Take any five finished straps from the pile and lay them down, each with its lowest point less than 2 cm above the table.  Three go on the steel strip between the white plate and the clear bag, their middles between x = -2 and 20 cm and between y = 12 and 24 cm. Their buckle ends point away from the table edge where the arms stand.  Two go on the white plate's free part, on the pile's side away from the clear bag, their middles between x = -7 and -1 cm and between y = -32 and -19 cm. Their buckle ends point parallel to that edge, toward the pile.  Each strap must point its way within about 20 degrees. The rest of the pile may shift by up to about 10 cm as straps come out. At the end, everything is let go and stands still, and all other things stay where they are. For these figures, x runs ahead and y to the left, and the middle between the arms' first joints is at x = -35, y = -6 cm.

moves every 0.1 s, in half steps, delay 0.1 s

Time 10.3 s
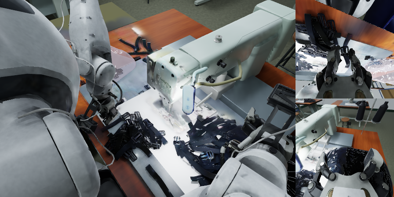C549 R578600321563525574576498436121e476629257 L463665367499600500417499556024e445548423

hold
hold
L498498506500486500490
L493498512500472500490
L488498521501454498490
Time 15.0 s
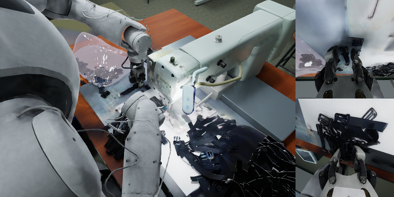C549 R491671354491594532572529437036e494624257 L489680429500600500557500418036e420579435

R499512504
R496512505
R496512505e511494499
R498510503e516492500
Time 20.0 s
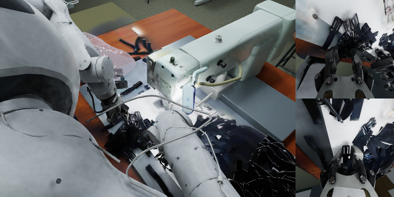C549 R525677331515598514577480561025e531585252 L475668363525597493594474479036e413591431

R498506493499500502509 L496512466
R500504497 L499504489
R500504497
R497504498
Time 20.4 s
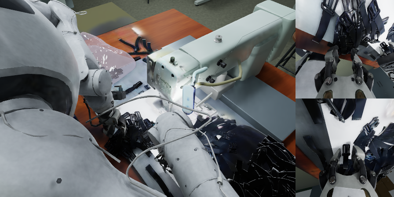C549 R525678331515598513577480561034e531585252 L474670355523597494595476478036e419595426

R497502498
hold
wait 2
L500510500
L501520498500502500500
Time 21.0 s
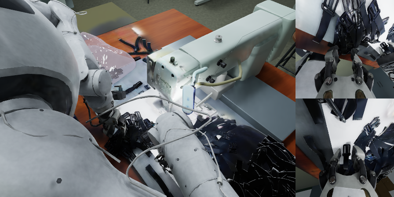C549 R525678330514598513577481561034e531585252 L474670355523597494595476478036e419595426

L498522496
L498518496e513494500
L501514496e516490500
L506510499
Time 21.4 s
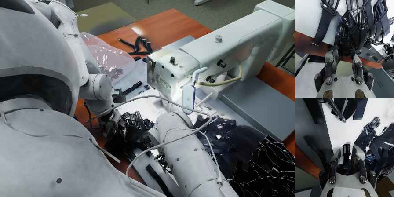C549 R525678330514598513577481561034e531585252 L473674355523597494595477477036e420595426

L506508499
L504506498
L504502498500502500464
L502502497500502500464
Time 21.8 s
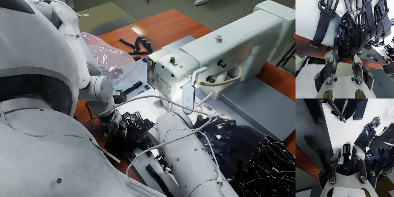C549 R525678330514598513577481561034e531585252 L474676355523597494594477477030e421595426

L502500497500502500478
L501498498498502499483e510488503
L499496494498500499483e510488503
L496492492501500498483
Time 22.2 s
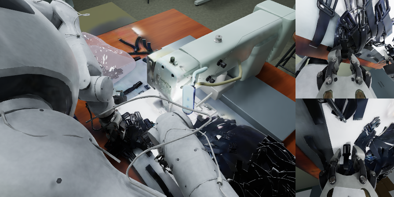C549 R525678330514598513577481561034e531585252 L474676355523597494594476476018e422594426

L488484486
L484478482
L476458489
L470442499
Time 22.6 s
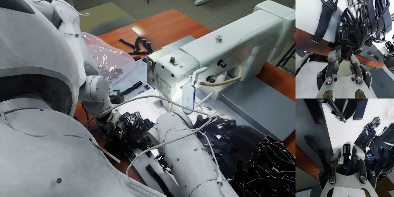C549 R525678330514598513577481561034e531585252 L471672353523597495594477476018e422594426

L486460502
L500486500
hold
hold
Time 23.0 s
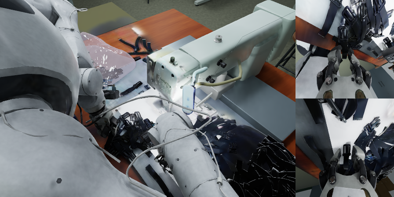C549 R525678330514598513577481561034e531585252 L468667353523597494594476476018e420591429

L501496528499506502490
L498496557500510503490
L500496604505516504490
L496496629504522508490
L498496651507522508490e442402548
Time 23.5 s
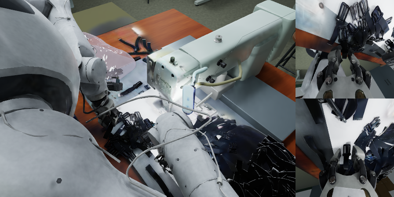C549 R525678330514598513577481561034e531585252 L467666367519598491591480465018e413583435

L502496654507524508490e453402537
R497482498 L508494659508526509490
R494464495 L514496658510526510490
R476442499500496500500 L529498660511532511490e529412505
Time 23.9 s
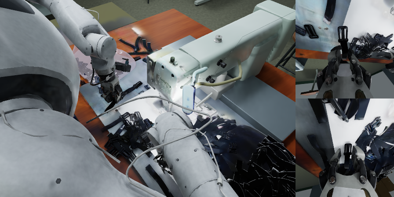C549 R524676329514598513577482561034e531584251 L467666395511599491584486447018e406566442

R454430500 L541498662513536510490e555418495
R421448507502490504500 L557502654515536510490
R400470511502486507500 L561508642515534510490
R389498515498484509500 L546530594511524506490
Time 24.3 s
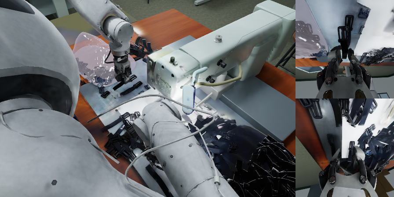C549 R512666329511598513574483565034e532583251 L476667424502600496567496426018e415554441

R386516520498484509500 L524552554508512503490
R396526525498484509500 L500556516502506504490
R405532527497484510500 L495544503e508538496
R435530525498488506500e500520568 L497524500499500502520e498524499
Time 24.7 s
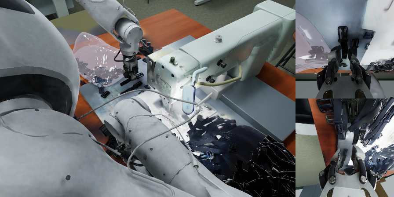C549 R490669334503599513567488573034e532590262 L481675435500600501560500420018e424556438

R455524518498492503500e503506558 L498510496499500502520
R481510511 L498502499500500500516
R496502505
hold
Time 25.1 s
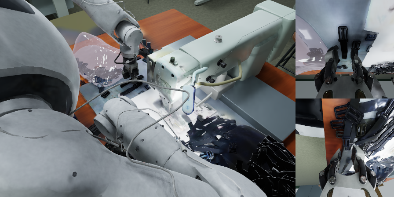C549 R482672336500599512564491576034e531593271 L481677434500600501560500420037e424559438

R503500502
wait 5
R500506500
R500512500
R497514500
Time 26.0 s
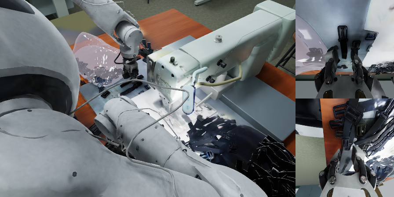C549 R482673337501599512564491576034e531593272 L481677434500600500560500420037e424559438

R496514499e506490515
R496514499e508486519
R502512501500500500500
R500514500
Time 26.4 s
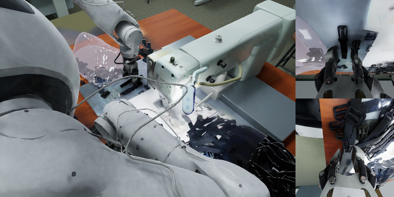C549 R481676337500599512564491576034e532592274 L481677434500600500560500420037e424559438

R499514502
R497514500e502496514
R499512502e505492517
R502508501
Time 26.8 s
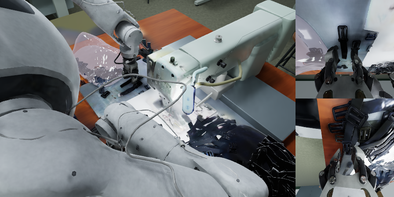C549 R481679337500599512565491576034e532591275 L481677434500600500560500420037e424559438

R502508501
R500508500
R500500500
hold
R500498500
hold
R500500500500500500465
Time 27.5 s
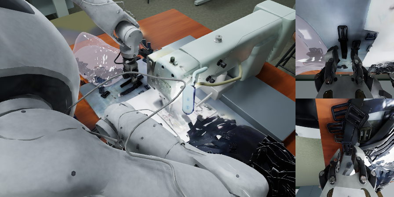C549 R481679337500599512565491576034e532591276 L481677434500600500560500420037e424559438

R500500500500500500465
R498502496500500500478
R498502496500500500478
R495498493499496502478e505486509
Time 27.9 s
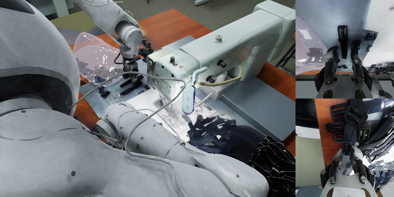C549 R482679337500599512565491576022e532590276 L481677434500600500560500420037e424559438

R495494491499492502490e507482511
R490494484500484500490
R485492483501478498490
R488484483501480498490
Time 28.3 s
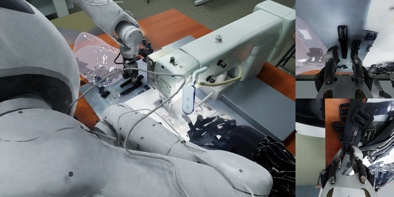C549 R480678334499599511558492581022e534588277 L481677434500600500560500420037e424559438

R495476486501484498490
R508454486501494498490
R517436485
R514454498
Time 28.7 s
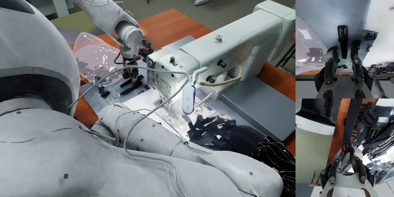C549 R479672330498599510551492586022e535585275 L481677434500600500560500420037e424559438

R508482506
R503496505
R505498504
R505498504
R502498504
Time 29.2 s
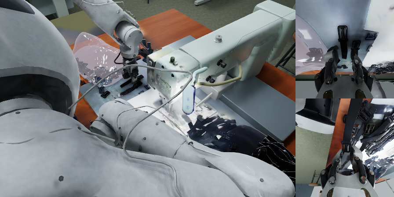C549 R480668330498599511551492585022e536582272 L481677434500600500560500420037e424559438

hold
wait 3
R502498501499516504490
R503498500498530509490
R506498499500548516490
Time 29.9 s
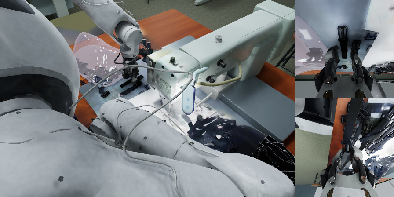C549 R480668330497599511558492581022e536582271 L481677434500600500560500420037e424559438

R504496501501562521490
R507494501503568522490
R507494501506568522490
R506496499508568522490 L500490500
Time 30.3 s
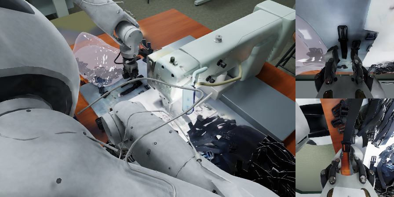C549 R482666331489598517588502548022e534583261 L481677434500600500560500420037e424559438

R506496499510568520490 L500482500
R508496496505568519490 L503470502
R508498496502566520490 L500462503
R511500499498564522490 L491456498
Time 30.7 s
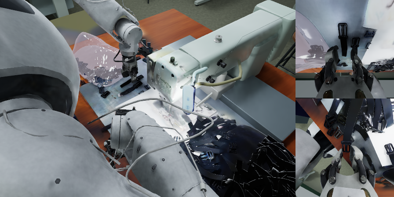C549 R484665332487595529599514499022e530585248 L480673434500600500560500420037e422557438

R514502498494564523490 L483454492
R519502502496566525490e470522461 L473468473
R519502502497566526490e463524456 L465482460501500498500
R518504499496568522490 L466492446502498497500e463504512
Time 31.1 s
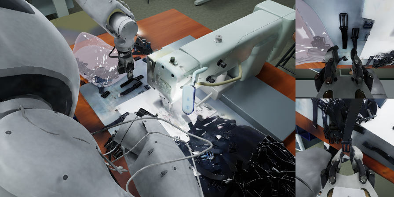C549 R487664333485593534583530454022e525588241 L475667430500600501561501420037e417552440

R523504500495570519490 L474494439502498494500e468512508
R524504501490572515490 L480498431502498494500
R528506499483572512490 L480500431501498496500
R545506495475580509490e555454556 L483500431501498496500
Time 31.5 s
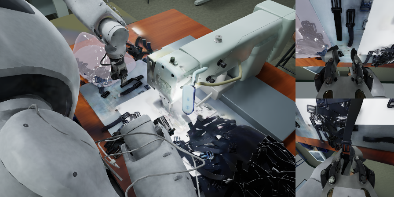C549 R490664334488592537549538422022e522590238 L470666419503600504562501422037e411554442

R559508490470594509490e534484547 L482502432502498494500
R565510485464604510490e521502544 L483502431502498494500
R566512483463612512490e517512546 L483504431502498497500e525506494
R570514481460616509490e515518555 L491506430504498495500e551488489
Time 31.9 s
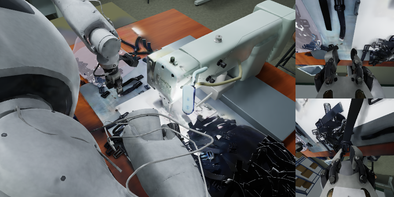C549 R495664337496594533511534407022e527587244 L466666406507600506565500424037e411559442

R576516481459620506490e515522562 L497504436507500495500
R572522480459614504490e514524570 L502508438505500494500
R565524482462604503490e513520571 L508514435505500494500
R542538498479560501490 L517518442504500495500e559522473
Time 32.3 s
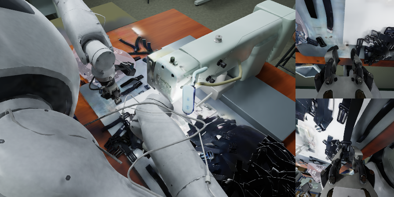C549 R508667335508599512445514418022e529590253 L466668393511599510567500425037e421560439

R528556507490528500490 L528518451504502495500e562520470
R510556500494512501490 L532518472505502497500
R501546496 L530518478502500497500
R497526495499500502514e507492508 L527514488
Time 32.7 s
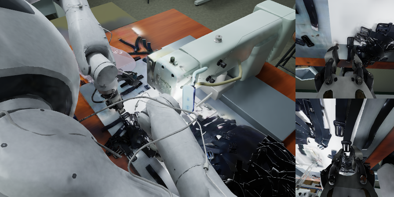C549 R513676337510599503429509430022e530594260 L471671384514598513566500425037e431564433

R498514493499500502514e509484507 L522510492501500498500e544478476
R502504494498500499512 L512506494e538472481
R501502496 L508498506
R498502496 L503498505
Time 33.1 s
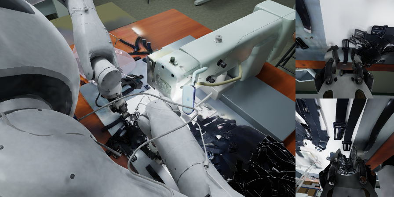C549 R513678336509600503429509430035e530592261 L474673382515598513566500425037e437563430

L503498502
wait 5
L502504501
L502510501
L500512500e524480486
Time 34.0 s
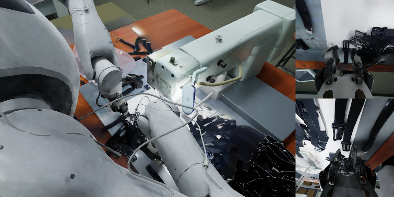C549 R513679336509600503429509430035e530592261 L475674383515598514566500425037e438562430

L497514498e530472481
L501510506500502503500
L499510504
L503510502e521482483
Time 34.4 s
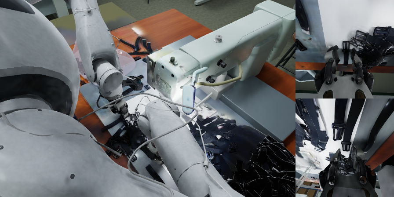C549 R513679336509600503429509430035e530592261 L475676383514598513566500425037e442559427

L502512501e526480480
L502510507
L499510504
L500510500
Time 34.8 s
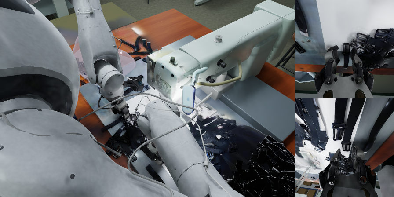C549 R513679336509600503429509430035e530592261 L475678384514598513566500425037e445557424

L498510499e517490485
L498510499e518488484
L500506503
L500500500
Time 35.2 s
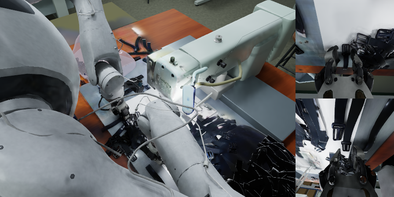C549 R513679336509600503429509430035e530592261 L475680383514598513566500425037e447556422

hold
hold
hold
L500502500500500500463
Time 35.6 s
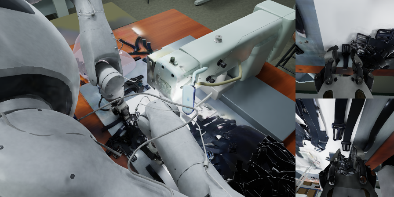C549 R513679336509600503429509430035e530592261 L476680383514598513566500425037e447556422

L500502500500500500463
L500500500500500500474
L498500499500500500474
L496488499500500500474e505480494
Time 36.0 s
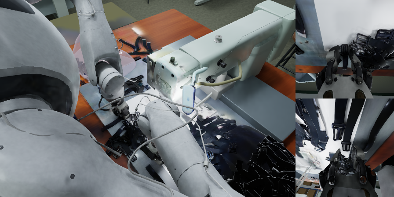C549 R513679336509600503429509430035e530592261 L476680383514598513566501425027e447555422

L494476498e504470495
L489450501
L483428502
L492450501
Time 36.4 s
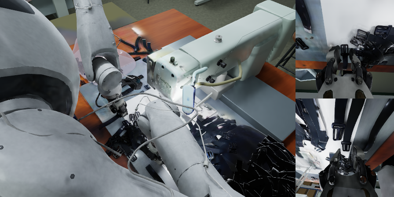C549 R513679336509600503429509430035e530592261 L473673383513598513566501425027e447550422

L500482500
hold
hold
hold
